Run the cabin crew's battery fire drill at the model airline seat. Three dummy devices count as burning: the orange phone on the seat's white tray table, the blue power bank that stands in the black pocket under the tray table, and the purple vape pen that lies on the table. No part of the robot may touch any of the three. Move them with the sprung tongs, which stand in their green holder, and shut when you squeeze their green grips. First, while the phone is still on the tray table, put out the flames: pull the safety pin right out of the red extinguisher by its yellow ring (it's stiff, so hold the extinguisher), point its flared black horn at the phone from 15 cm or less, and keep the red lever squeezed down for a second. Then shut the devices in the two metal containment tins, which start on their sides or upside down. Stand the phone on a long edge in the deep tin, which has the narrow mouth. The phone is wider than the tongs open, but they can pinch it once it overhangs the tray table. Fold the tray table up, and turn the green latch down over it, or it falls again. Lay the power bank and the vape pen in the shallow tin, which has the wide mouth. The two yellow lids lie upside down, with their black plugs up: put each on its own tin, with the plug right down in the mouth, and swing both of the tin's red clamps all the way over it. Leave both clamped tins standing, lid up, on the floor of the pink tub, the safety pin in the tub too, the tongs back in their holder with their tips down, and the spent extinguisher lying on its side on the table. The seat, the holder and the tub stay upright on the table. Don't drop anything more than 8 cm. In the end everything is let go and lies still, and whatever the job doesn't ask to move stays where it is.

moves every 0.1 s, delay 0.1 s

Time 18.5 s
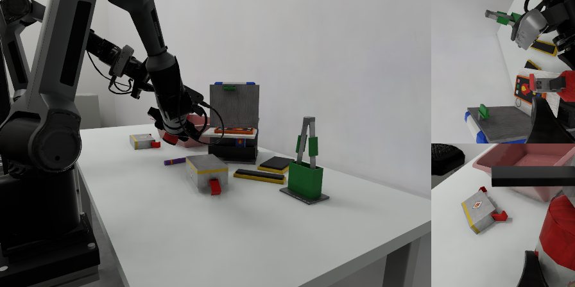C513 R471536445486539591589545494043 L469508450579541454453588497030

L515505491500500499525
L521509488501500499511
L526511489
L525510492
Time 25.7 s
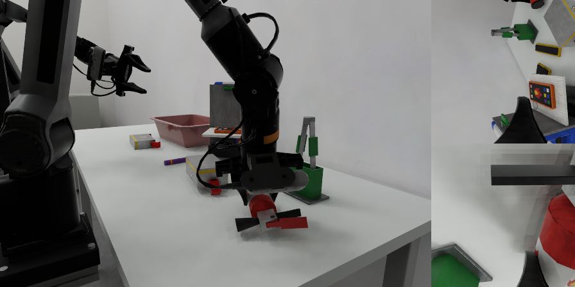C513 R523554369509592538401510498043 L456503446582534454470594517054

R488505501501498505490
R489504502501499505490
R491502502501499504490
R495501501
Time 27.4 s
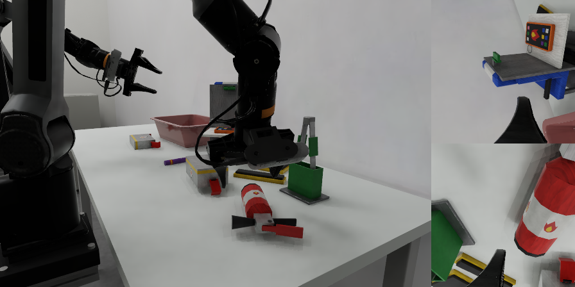C513 R517543371501592540405513472091 L460504465592535484465594507054

R494490519499451480500 L499497499
R495490519499451479500 L499498498
R495490519500451479500 L499498497
R495489519501451478500 L499498498
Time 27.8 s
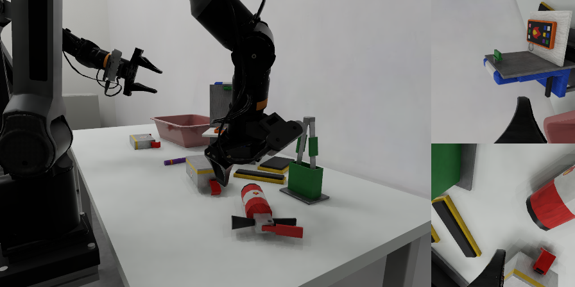C513 R513541378497591540436529429091 L461504465593535485466594507054

R495489519501451478500 L499498498
R495489519501451478500
R495489520502451478500
R494489520502451478500
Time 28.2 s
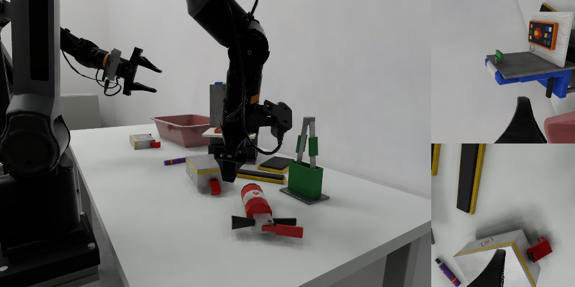C513 R509540383495591540489539409091 L460503465593534484467594506054

R493488519503451478500
R493488520503452478500
R493488520504452478500
R493488520504452478500
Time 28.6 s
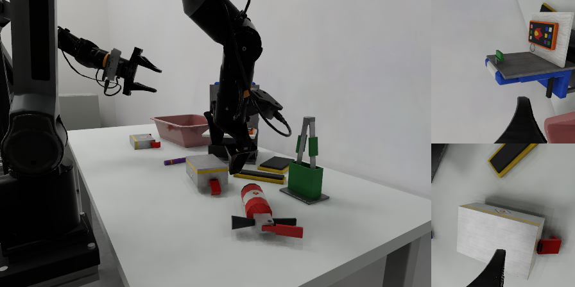C513 R505538389492591540545539420091 L460503465593534484467594506054

R492488520505451478500
R491487520506452478500
R491487520506452478500
R490487521506452478500
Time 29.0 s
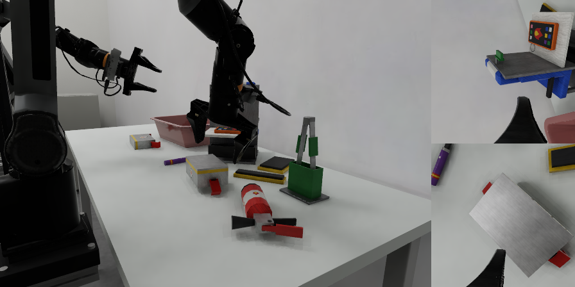C513 R500536393489591540586529458091 L460503465593534484467594506054

R489487522507452478500
R490487520507456480500
R491488517507461482500
R494489514506470486500
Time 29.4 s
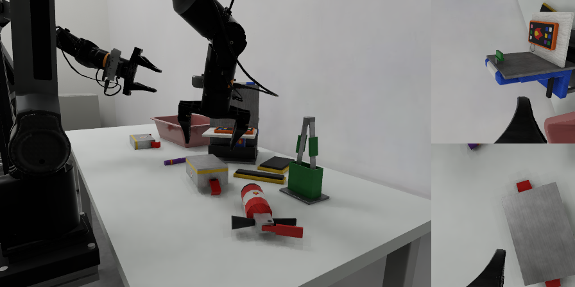C513 R497535398486590541599512508091 L460503465593534484467594506054

R496490511505478489500
R499491508503487492500
R501492506502493495500
R502493505502497496500
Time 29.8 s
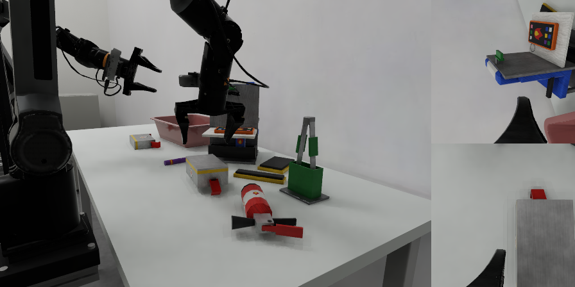C513 R495534400485590541595502530091 L460503465593534484467594506054

R502494504502498497500
R502494504501498497500
R502494503501498497500
R502495503
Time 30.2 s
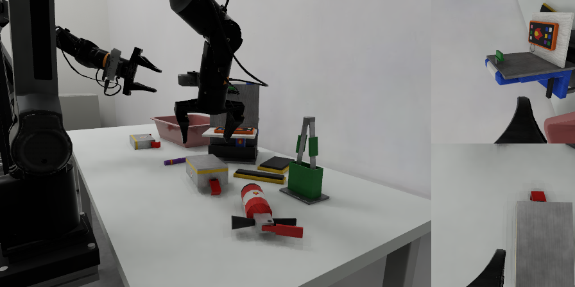C513 R495533401485590541595501532091 L460503465593534484467594506054

R502497501
R502499501
hold
hold
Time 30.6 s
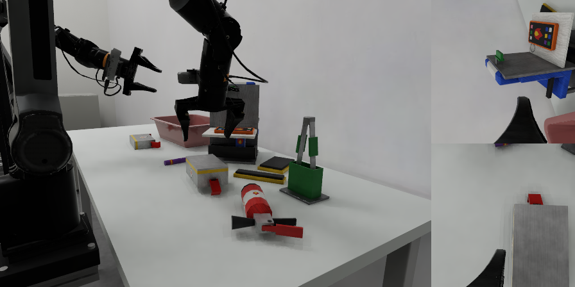C513 R495532402486590542595499532091 L460503465593534484467594506054

hold
hold
R498512505
R497523511
R495535515
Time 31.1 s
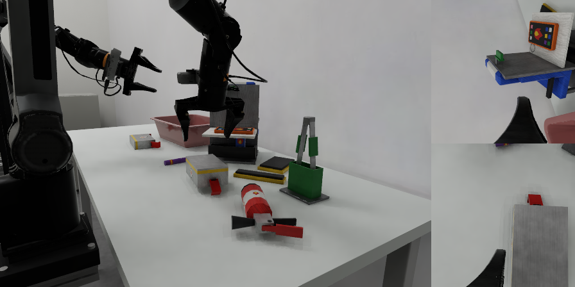C513 R495533402487590542594498534091 L460503465593534484467594506054

R493544518
R493543517
R494539515
R495530511
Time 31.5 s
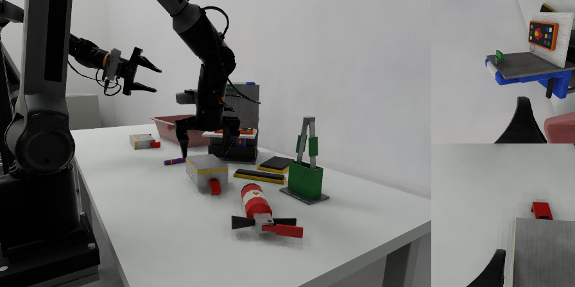C513 R494544408487590542594498535091 L460503465593534484467594506054

R495525508
R496517504
R497511501
R497507499
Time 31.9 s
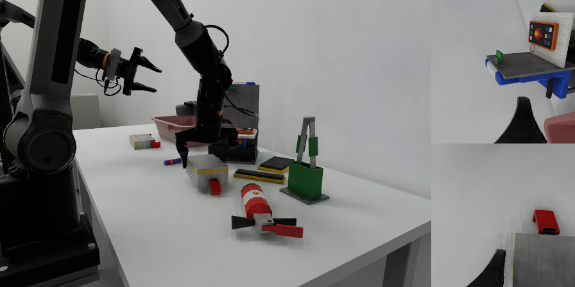C513 R493550411488590542594497534091 L460503465593534484467594506054

R497506498
R497506498
R497506498
R497506498
R498504499
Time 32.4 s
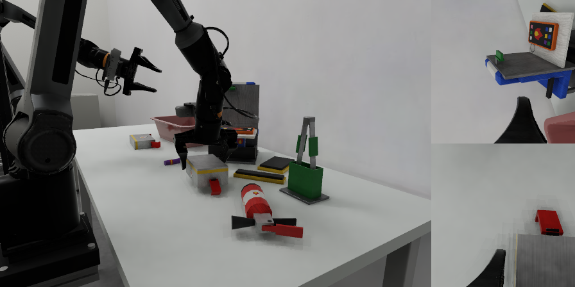C513 R493551411487590542594498534091 L460503465593534484467594506054

R499502499
hold
hold
hold
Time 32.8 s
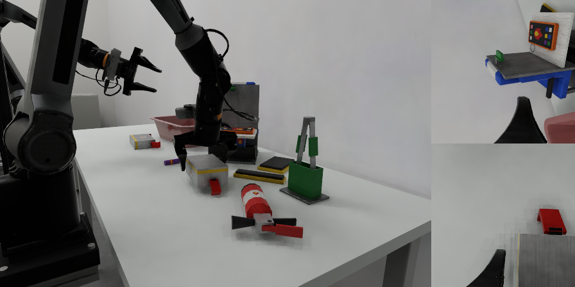C513 R492552411487590542594499533091 L460503465593534484467594506054

hold
R500500500501499500460 L502495491493502499538
R501500500501499500460 L505489482486504498538
R501500500500500500460 L507478468475509495523
R500500500500500500460 L509469460468512493500
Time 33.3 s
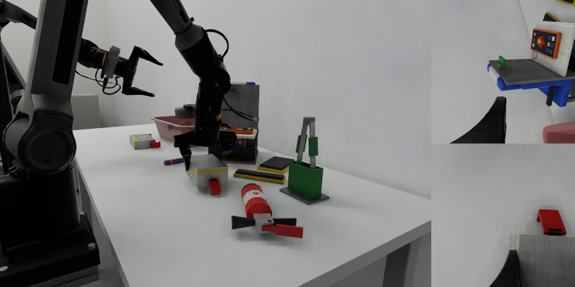C513 R492552411487590542594498533070 L461502461593531479468595498090

R499485502501502502460 L508467460466513494500
R498470503501505504460 L506467465468512495500
R491457512504516515490 L504474475476510496500
R488447521507526523490 L503480482482508497500
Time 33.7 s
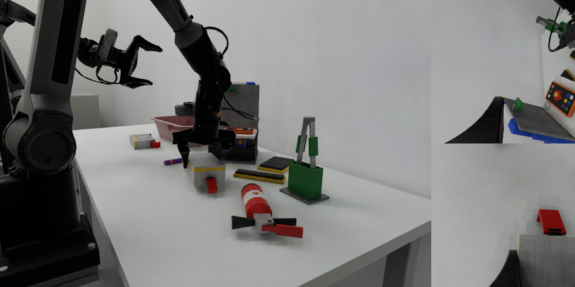C513 R491551411485590542595502531070 L462493449591515461472592472092

R487446526508533529490 L503489491490504499500
R487447528508536533490 L503495496495502500500
R490449527507536535490 L504499500
R492449527507536536490 L504499501
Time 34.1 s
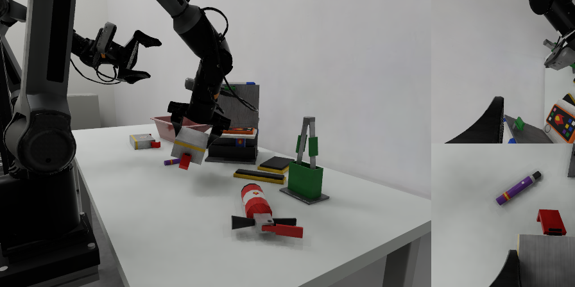C513 R485536419474580554594533496070 L462488444588507454472587460092

R494446529506535537490 L504499501
R494443532507534538490 L503500501
R494437536507532539490 L502500501
R492433538508530540490
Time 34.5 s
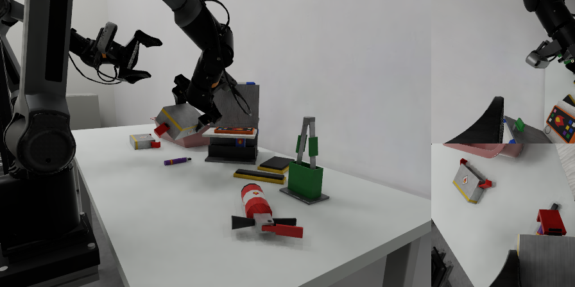C513 R484522429469566569563568463070 L463488444588507453472587459092

R491433537508529541490
R489434536508528542490
R491441529507525539490
R494448524506522535490
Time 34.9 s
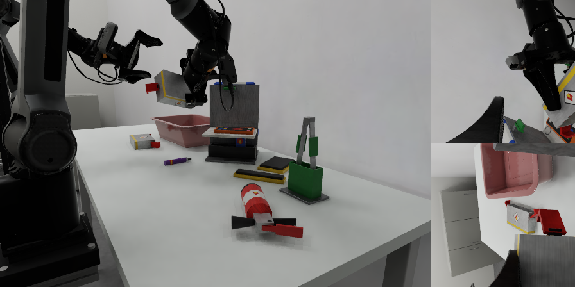C513 R482506441470548582512587453070 L463488444588507453472587459092

R498458517505517526490
R499465512505513519490
R499472507505507510490
R499477503504503504490
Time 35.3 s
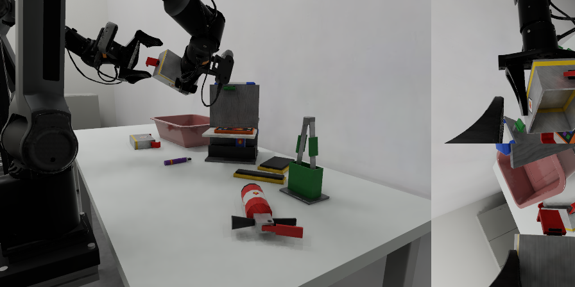C513 R482498446474539588477586455070 L463488444588507453472587459092

R498481501504501501490
R498482501504500500490
R498482501504500499490
R498482501504500499490
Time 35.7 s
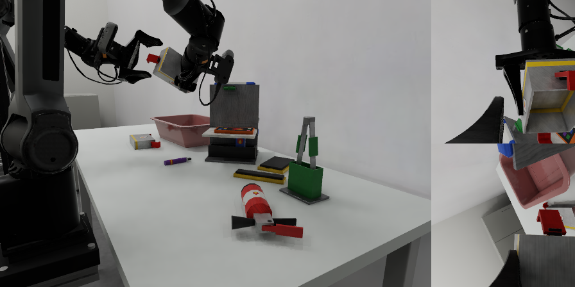C513 R482497447475538589473586456070 L463488444588507453472587459092

R498484501503500500490
R499488501
R499494501
R499498500
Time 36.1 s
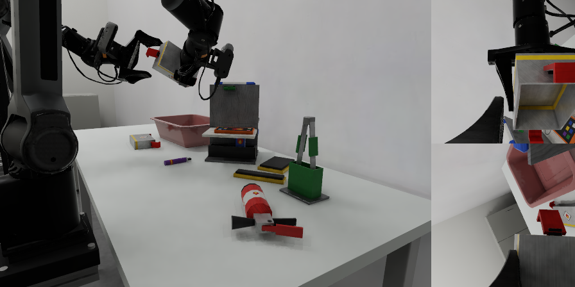C513 R482493447476536590473587458070 L463488444588507453472587459092

hold
hold
hold
hold
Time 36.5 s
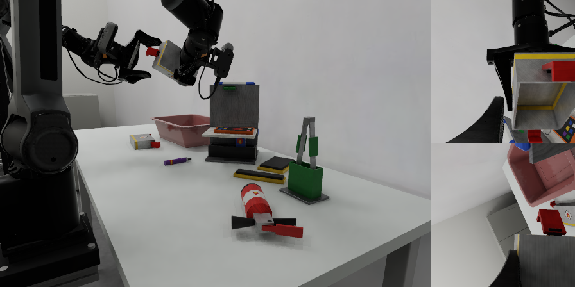C513 R482493447475535590473587459070 L463488444588507453472587459092

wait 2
L509501496
L517501492
L522501490
L523502489
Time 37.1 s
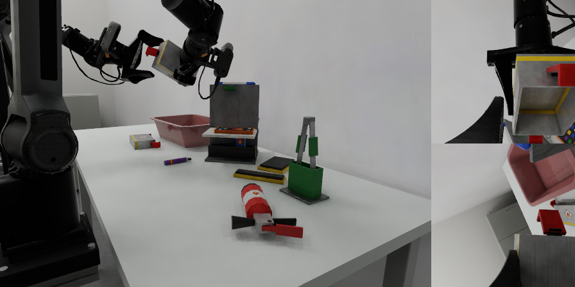C513 R482493447475535590473587459070 L466488442588506452471586458092

L521503490
L519503491
L512502495
L506501498
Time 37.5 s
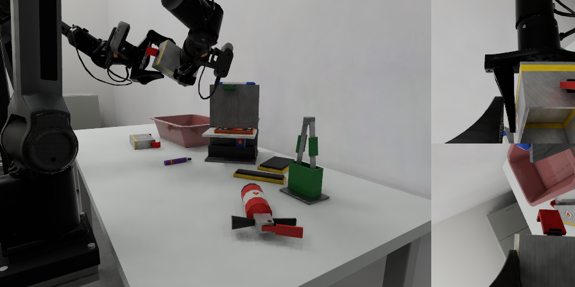C513 R482493447475535590473587459070 L473488439588506453471586458092

L502501499
L501502499
L501502499
L501502499
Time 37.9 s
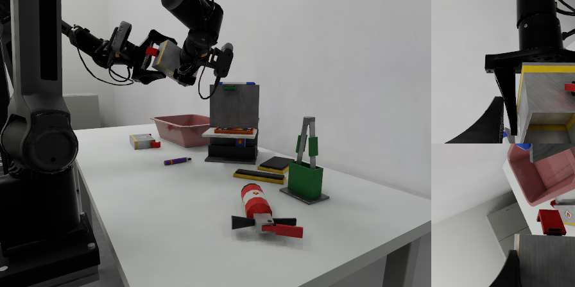C513 R482493447475535590473587459070 L474488439588506453471586458092

hold
hold
hold
hold
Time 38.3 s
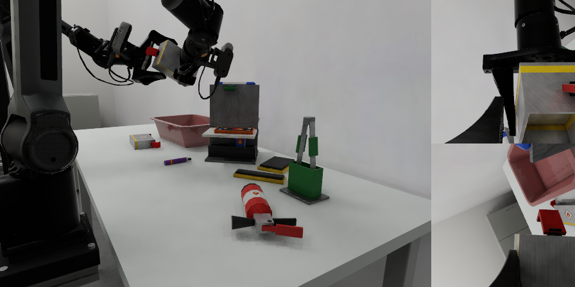C513 R482493447475535590473587459070 L474489439588507453471587459092

hold
L500500500500500499460
L500500500500500499460
L500500499499500499460
